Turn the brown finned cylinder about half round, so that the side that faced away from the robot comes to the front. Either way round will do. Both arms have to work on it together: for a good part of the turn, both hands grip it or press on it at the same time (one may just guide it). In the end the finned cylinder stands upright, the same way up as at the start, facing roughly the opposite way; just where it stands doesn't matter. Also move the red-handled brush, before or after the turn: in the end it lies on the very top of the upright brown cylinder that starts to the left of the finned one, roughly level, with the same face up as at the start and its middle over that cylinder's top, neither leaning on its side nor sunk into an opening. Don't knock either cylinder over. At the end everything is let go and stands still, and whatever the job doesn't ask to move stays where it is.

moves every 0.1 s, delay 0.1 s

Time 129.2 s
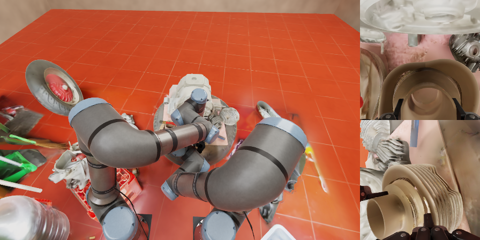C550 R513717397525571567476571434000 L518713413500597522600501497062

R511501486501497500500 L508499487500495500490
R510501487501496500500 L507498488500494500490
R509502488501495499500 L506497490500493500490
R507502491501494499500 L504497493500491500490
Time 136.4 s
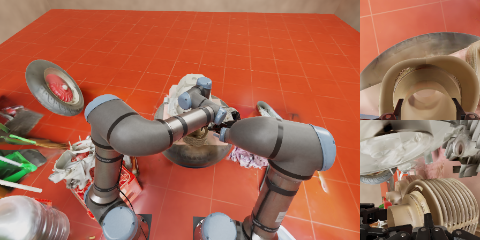C550 R537715411416546528544589486000 L520713409496599488408500538062

R504492498 L500499500500487500490
R504493498 L500499500500489499490
R504494498 L501499500500490499490
R504494499 L500499500500491499490
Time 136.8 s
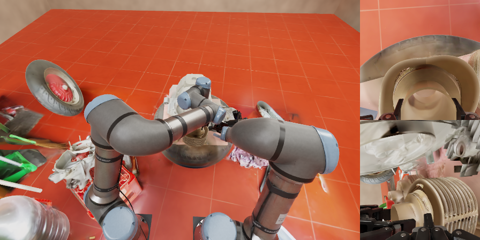C550 R539713410416546528544589486000 L520713409497599488404500527062

R504494499 L500498500500491500490
R503494499 L500498500500491500490
R503494499 L500497500500492500490
R503495499 L500497500500493500490
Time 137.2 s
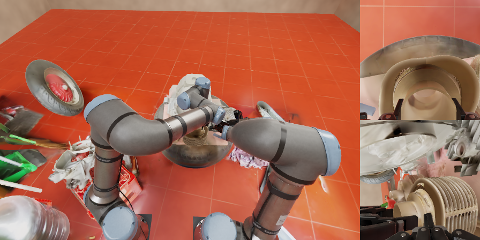C550 R540711410416546528544589486000 L520713409498599488402500520062

R502495499 L500497500500493499490
R502496499 L500498500500495499490
R502496499 L500498500500495499490
R502496499 L500497500500496499490
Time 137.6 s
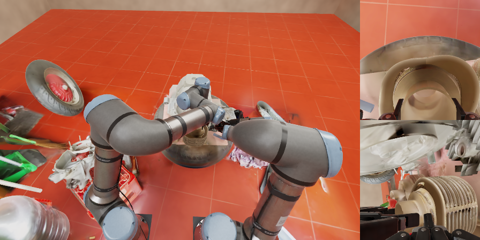C550 R540710410416546528544589486000 L520713409498599488401500514062

R502496499 L500497500500495499490
R502496499 L500497500500495499490
R502496499 L500497500500495500490
R502496499 L500497500500495500490
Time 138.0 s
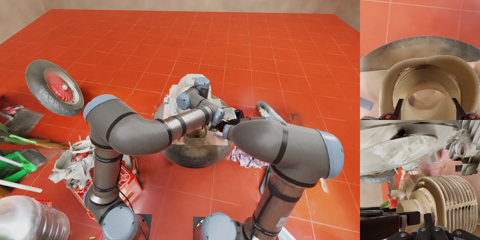C550 R541710410416546528544589486000 L520713409499599488401500511062

R502496499 L500497500500495500490
R502496500 L499497500500495500490
R502497500 L499497500500496499490
R501498500 L499497500500497499490
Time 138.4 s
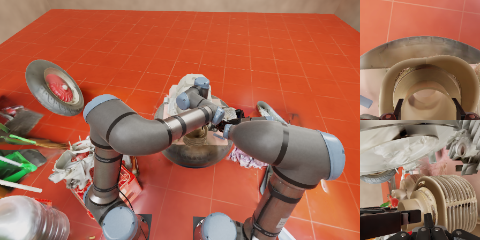C550 R541709409416546528544589486000 L520713409499599488400500507062

L500497499
L500497499
L500497499
L500498500
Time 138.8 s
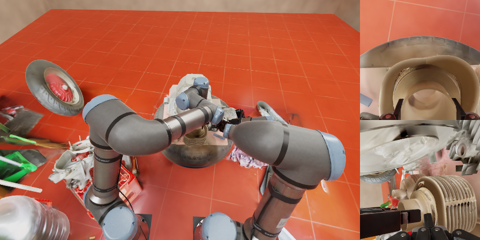C550 R541709409416546528544589486000 L520713408500599488400500505062

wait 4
L500502500
L500503500
L500504500
L500504500
L500505500
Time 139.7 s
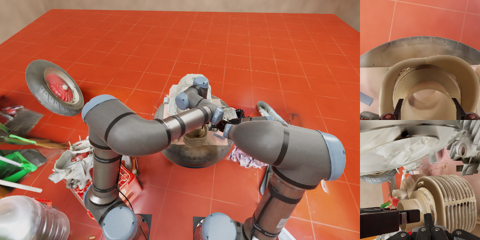C550 R541708409416546528543589486000 L520713409501599488400501505062

L500505500
L500506500
L500507500
L500507499
L499507499
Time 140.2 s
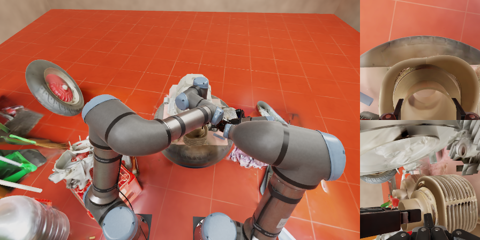C550 R541708409416546528543589486000 L520713409501599488400501505062

L499507499
L499507499
L500508500
L500507500
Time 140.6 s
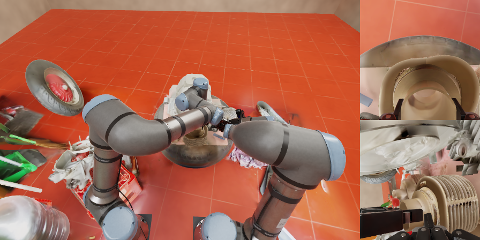C550 R541708409416546528543589486000 L520714409501599488400501505062

L500507500
L500505500
L500505499
L499504499
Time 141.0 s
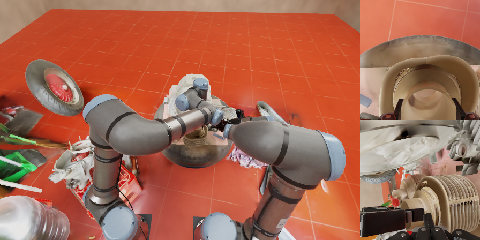C550 R541708409416546528543589486000 L520715409501599488400501505062

L499504499
L499503499
L500502500
hold
hold
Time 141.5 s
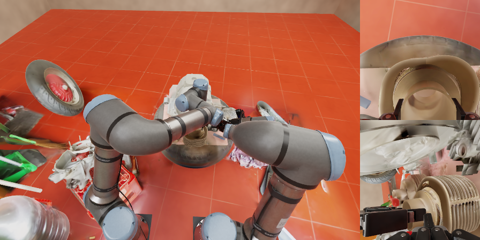C550 R541708409416546528543589486000 L520716408500599488400501505062

hold
L500500500500500500525
L500500500500500500525
L500500500500500500525
L500500500500500500525
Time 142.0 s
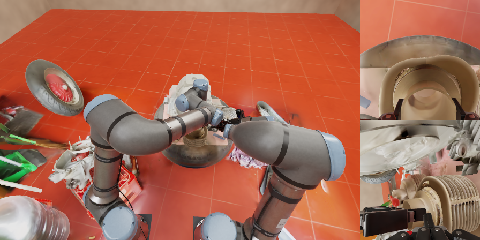C550 R541708409416546528543589486000 L520716408500599488400501505062

L500500500500500500525
L500501500500500500510
L500501499
L499501499
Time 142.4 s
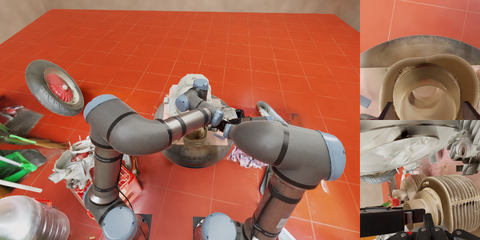C550 R541708409416546528543589486000 L520716409501599488400501505087

L499501499
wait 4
R502497499 L500494501
R504495498 L500489501
R507492497 L500483501
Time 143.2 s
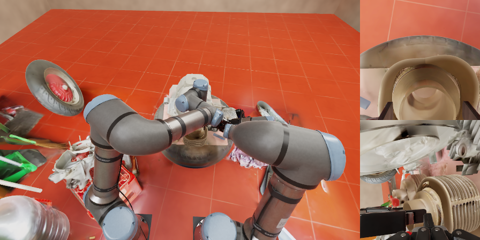C550 R541708409416546528543589486000 L520716408500599488400501505087

R509488496 L501478501
R510487496 L501475500
R511486495 L501474498
R511486495 L501474496
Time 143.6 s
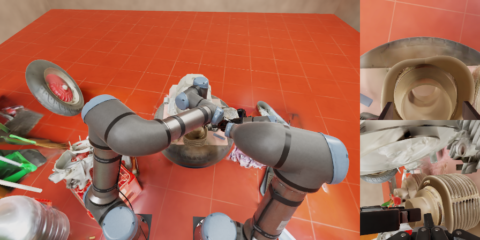C550 R543706408416546528543589485000 L519712408500599488400501505087

R511486495 L501474494
R511486495 L501475493
R511486495 L500475492
R509489497 L500480494
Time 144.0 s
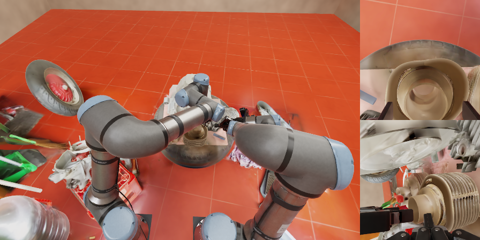C550 R546703407416546528543589485000 L519706407500599488400501505087

R506492498 L500486496
R504495499 L501491498
R502497500 L501494499
R501498500 L501496500
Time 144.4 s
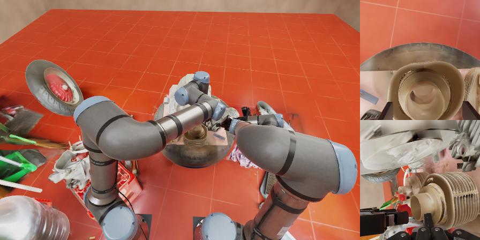C550 R547701407416546528543589485000 L519703406500599488400501505087

L501497500
L501498500
L501498500
hold
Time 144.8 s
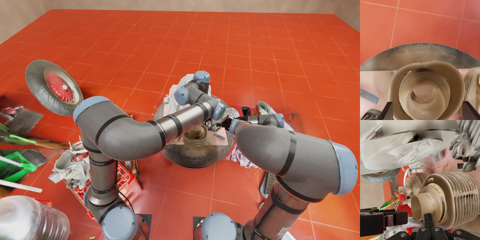C550 R548701407416546528543589486000 L519702405500599488400501505087

hold
hold
hold
hold
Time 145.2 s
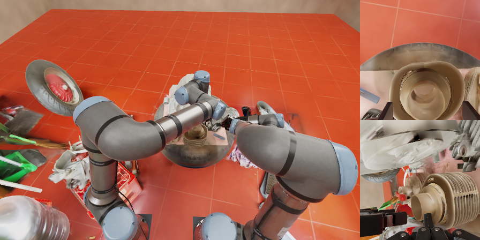C550 R548701407416546528543589486000 L520702405500599488400501505087

hold
hold
hold
hold
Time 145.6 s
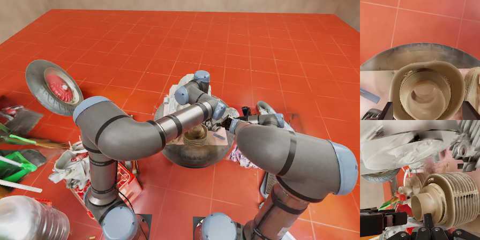C550 R548701407416546528543589486000 L520702405501599488400501505087

hold
hold
hold
hold
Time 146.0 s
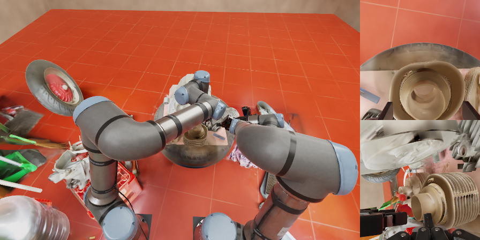C550 R548701407416546528543589486000 L520702405501599488400501505087

hold
hold
hold
hold
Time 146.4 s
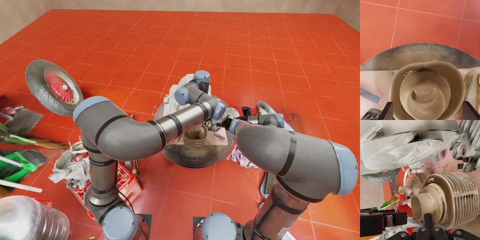C550 R548701407416546528543589486000 L520702405501599488400501505087

done
